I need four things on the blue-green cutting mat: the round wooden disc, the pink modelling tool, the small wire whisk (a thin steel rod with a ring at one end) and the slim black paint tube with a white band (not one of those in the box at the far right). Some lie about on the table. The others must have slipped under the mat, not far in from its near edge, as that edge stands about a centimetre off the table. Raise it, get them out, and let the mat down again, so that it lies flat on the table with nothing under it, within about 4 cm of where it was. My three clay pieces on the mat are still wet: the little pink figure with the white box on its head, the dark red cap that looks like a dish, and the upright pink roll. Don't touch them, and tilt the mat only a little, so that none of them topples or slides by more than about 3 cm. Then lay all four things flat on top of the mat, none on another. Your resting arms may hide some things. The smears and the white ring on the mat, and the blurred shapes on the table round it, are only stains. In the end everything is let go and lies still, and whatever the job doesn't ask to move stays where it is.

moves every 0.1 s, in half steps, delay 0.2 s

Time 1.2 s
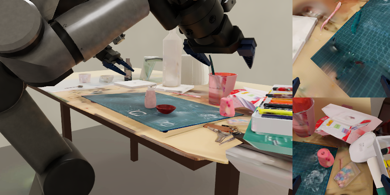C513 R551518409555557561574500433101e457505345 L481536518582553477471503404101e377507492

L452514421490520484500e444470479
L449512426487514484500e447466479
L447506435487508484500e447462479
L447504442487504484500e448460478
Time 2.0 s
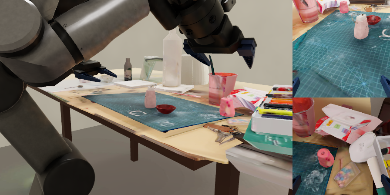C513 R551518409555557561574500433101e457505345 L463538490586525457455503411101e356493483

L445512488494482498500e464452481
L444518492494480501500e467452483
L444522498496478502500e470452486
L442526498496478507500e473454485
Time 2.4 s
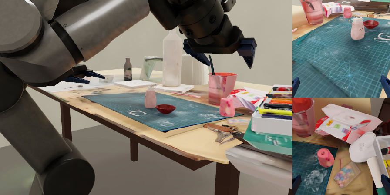C513 R551518409555557561574500433101e457505345 L453539487592519466465502406101e348483479

L440528500497478510500e476454485
L442528501498480512500e480458486
L442530501500482513500e483462489
L448528500501484514500e486464491
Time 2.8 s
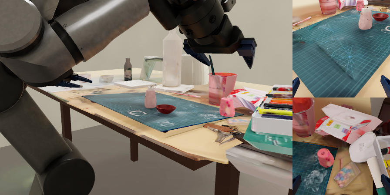C513 R551518409555557561574500433101e457505345 L442543488596522481481500402101e343474477

L450526497500486513500e488468493
L456520497501488511500e491474495
L463518498499490510500e493478496
L473514498499494507500e495486496
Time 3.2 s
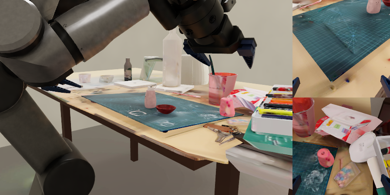C513 R551518409555557561574500433101e457505345 L432548488595530492492500400101e340468475

L483510499e498492499
L491504498e498496499
hold
hold
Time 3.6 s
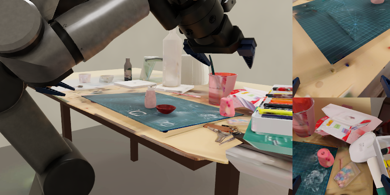C513 R551518409555557561574500433101e457505345 L427550488594534496496500400101e339465474

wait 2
R499502502e500500500
R492506506500496500500e498498499
R484512513500490500500e494498498
R475518518500486503500e493496496
R466524521502482504500e491496495
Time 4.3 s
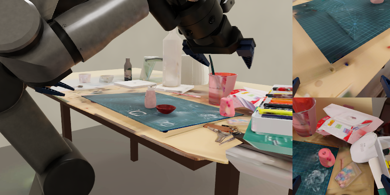C513 R550518410554557562576499435101e456504345 L427550488594534496496500400101e339465474

R461526525502478504500e488494493
R454530527503478503500e485492490
R449530530504476501500e481490489
R440532531505474504500e479490491
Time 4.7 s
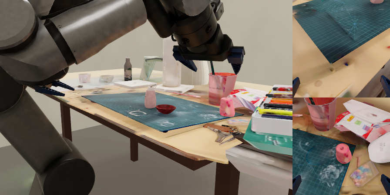C513 R543522415544557570584501446101e454503344 L427550488594534496496500400101e339465474

R436528530507472504500e481488489
R433526530512472502500e476486488
R433524527514476502500e473484488
R431520523516478503500e473484488
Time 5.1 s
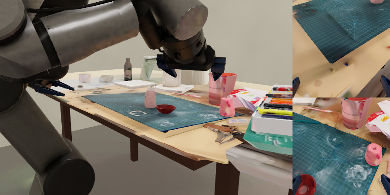C513 R531527421529553580593503464101e450501342 L427550488594534496496500400101e339465474

R431518520517480501500e473482488
R436514517518484500500e472482487
R439512514518488500500e471480488
R443510509520492498500e472480490
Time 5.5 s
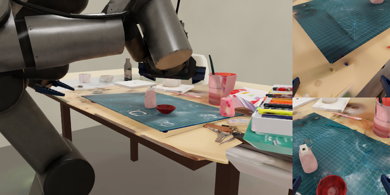C513 R517530427516541590598505480101e445498340 L427550488594534496496500400101e339465474

R448508503520496498500e472478490
R454510498518500500500e473478488
R461510494518504500500e475478489
R466514490516508500500e474476491
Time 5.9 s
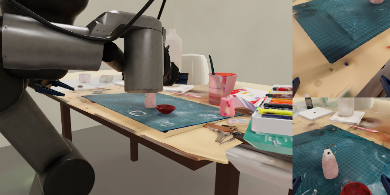C513 R507530429512527596599504487101e439494338 L427550488594534496496500400101e339465474

R472518484510512501500e474476491
R474520481508514499500e475474492
R476524475507516501500e475476492
R479528472503516503500e477476494
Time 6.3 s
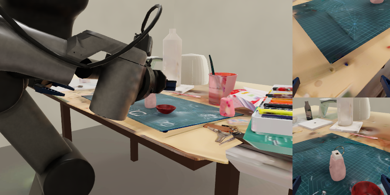C513 R501532427519516597598503481101e434489336 L427550488594534496496500400101e339465474

R480532471499518502500e478476495
R482532469499518502500e480476493
R480536468496518502500e481478495
R480536468493516502500e483478496
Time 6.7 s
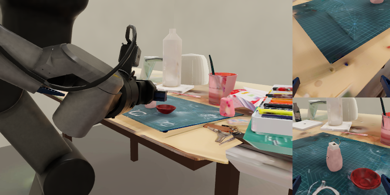C513 R498537421531513594595502468101e429484335 L427550488594534496496500400101e339465474

R479536469493514505500e484480497
R480534471492514504500e486482498
R482530472492512504500e487484497
R481526476495510503500e491486498
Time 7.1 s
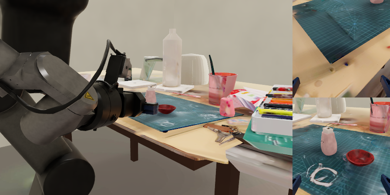C513 R495543415542517589591501457101e426481334 L427550488594534496496500400101e339465474

R485522480493508502500e493490499
R486518486495504503500e493492499
R492510491e496494499
R495504496e498498499
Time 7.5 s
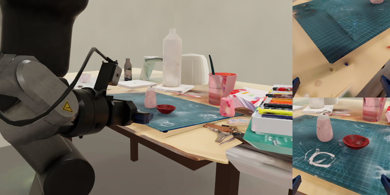C513 R492548411547522585587500452101e424478334 L427550488594534496496500400101e339465474

hold
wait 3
R499502502500502500495 L502502501
R497502503500502500495 L502504501
R495506506501504498473 L503508500
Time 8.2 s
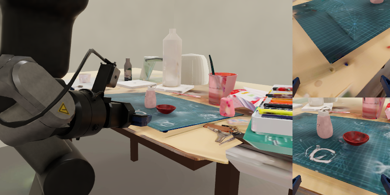C513 R491549410548522585587500451100e424478334 L427550488594534496496500400101e339465474

R494510508503506497475 L503510500
R493510512504506498463 L504510501501498498494
R494510513504506498475 L504512501501498498494
R494510513504506498463 L506512499498500499494
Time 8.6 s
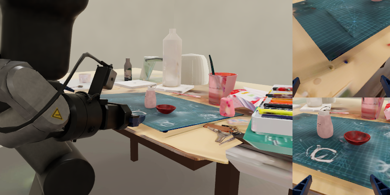C513 R490550411550521584586499449068e422479337 L427552488594534496496500400100e340467474

R493510512506506499475 L507512501
R493510512504506498462 L506510499
R495512512504504498474 L504508501
R498514512503502500488e510514503 L504506501500498497500
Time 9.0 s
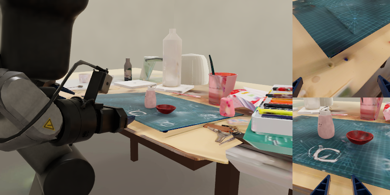C513 R489552413554518582584500445020e420482341 L427555488594534496496500400094e341469474

R499516510e514514499 L504504501
R498520512
R501520508
R507514511
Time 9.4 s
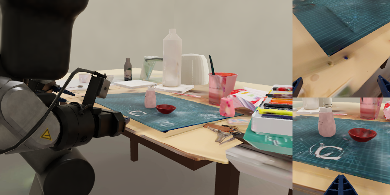C513 R488555415555516582583500444000e421485343 L428556488594533496496500400094e341471474

R511508512
R515504513e518510491
R517502514e519508490
R514500514
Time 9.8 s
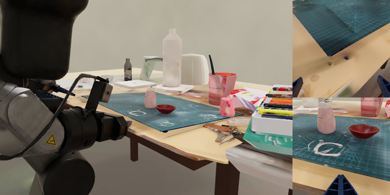C513 R490557417555516582583500444000e422487344 L428556488594533496496500400094e341471474

R514496514
R511498509
R506498505
R503498503
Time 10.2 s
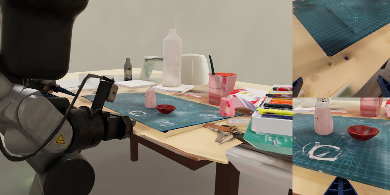C513 R492557419555516582583500444000e425488342 L428556488594533496496500400094e341471474

R502496501
R502490501e509494486
R502486501e507492485
R499480504
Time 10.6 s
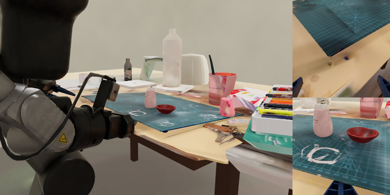C513 R493557420555516582583500444000e425488342 L428556488594533496496500400094e341471474

R502474504
R502468504
R503466505
R503464505
